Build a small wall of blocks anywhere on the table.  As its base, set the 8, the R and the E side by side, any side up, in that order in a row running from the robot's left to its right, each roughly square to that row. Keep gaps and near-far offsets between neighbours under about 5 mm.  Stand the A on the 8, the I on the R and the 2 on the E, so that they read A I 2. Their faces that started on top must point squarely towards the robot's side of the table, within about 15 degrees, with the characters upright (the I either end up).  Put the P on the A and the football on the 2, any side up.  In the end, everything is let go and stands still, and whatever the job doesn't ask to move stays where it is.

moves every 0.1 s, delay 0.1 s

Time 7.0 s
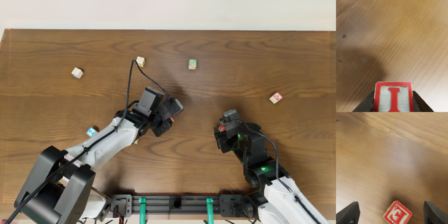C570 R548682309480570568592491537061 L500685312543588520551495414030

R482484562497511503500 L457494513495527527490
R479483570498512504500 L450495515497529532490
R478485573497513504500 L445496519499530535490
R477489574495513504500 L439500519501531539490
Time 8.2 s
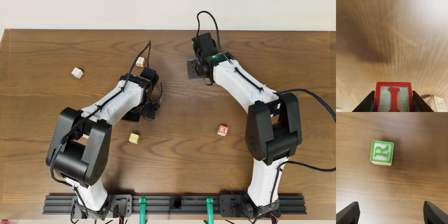C570 R530684368496588546600500509061 L459692318458591505490501400030

R488500537501507504500 L487506496498503507490
R492503526501506503500 L489503497499502505490
R494505520501505503500 L490503497499501505490
R496508513501503502500 L491504496499501504490
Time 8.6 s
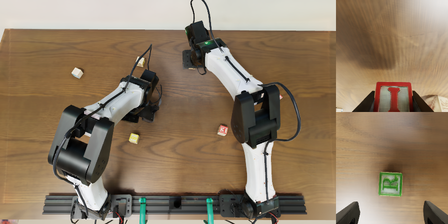C570 R527686376497589545600502505061 L459693318456590506489501401030

R497510510502503502500 L491503496499501504490
R498506509502502502500 L492503497499501503490
R498503507502502502500 L495501499
R499503505 L498500500
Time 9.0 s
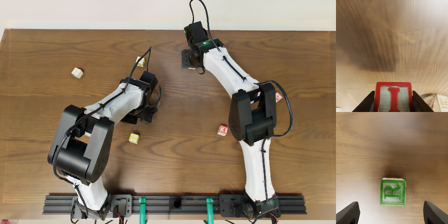C570 R527688377496589546600502504061 L456694318453588505488500401030

R499503505
R499504504
R498504504
R499503503
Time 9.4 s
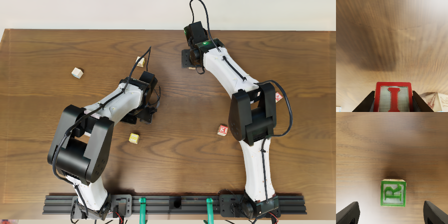C570 R526688377496588546600503503061 L456693318453588505488500401030

R499502502
R499498503
R499497503
R499497502
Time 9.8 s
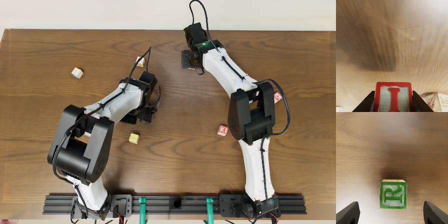C570 R526690377496589546600503502061 L456693318453588505488500401030

R499496502
R499496502
R499497502
hold
hold
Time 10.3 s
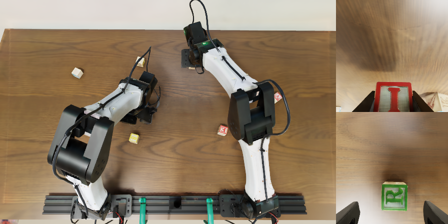C570 R526689378496588547600503502061 L456693318453588505488500401030

hold
R501506503499501499500 L501504500
R503511507499502499500 L501507500
R503519506 L501510499
R504525502499502499500 L500512499
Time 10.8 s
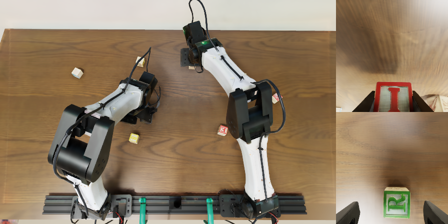C570 R526691380496588547600503502061 L456695318453588506488500401030

R503523501 L500512499
R505523497498502498500 L500511498
R506524493496502497500 L500507498
R507524491496502497500 L500505499
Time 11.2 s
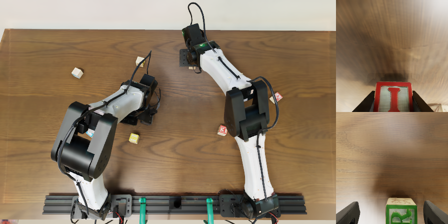C570 R525695382495587549600505501061 L456698318453588506488500401030

R507519492497501497500 L501503500
R507514492497501497500 L501502500
R507512492497501497500
R507512492497501497500
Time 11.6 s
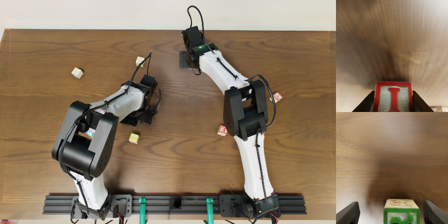C570 R525697382495587549600505501061 L456699318453588506488500401030

R507512492497501497500
R507512492497501497500
R506508494498501498500
R504504497
R502501499
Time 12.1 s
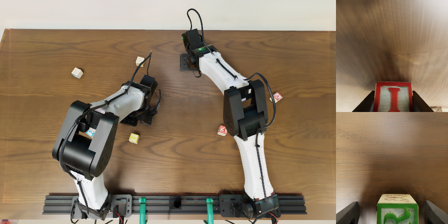C570 R526700380497589546600503501061 L456699318453588505488499401030

R502498500
R501498500
hold
hold
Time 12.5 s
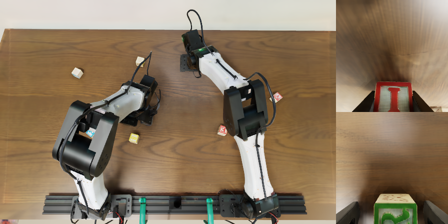C570 R526700380497588547600503500061 L456699318453588505488499401030

hold
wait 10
R501499500500500500460 L500499500500500500526
R500499500500500500460 L500499501500500500526
R501499501500500499479 L500500501500500500516
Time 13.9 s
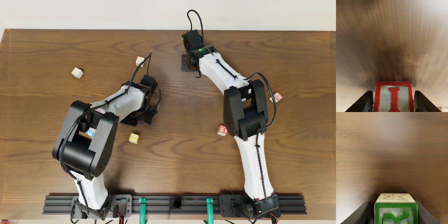C570 R526700380497588547600503500030 L456699318453588505488499401054

R501499501500500499490
R501499501500500499490
R500498501500500499490
R500498502
R500498502
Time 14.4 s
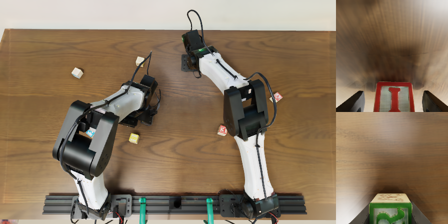C570 R526700380498589546600503500030 L456699318453588505488499401054

R499498503
R499499503
R499498503
R496479509504499502490 L503484507504500499500
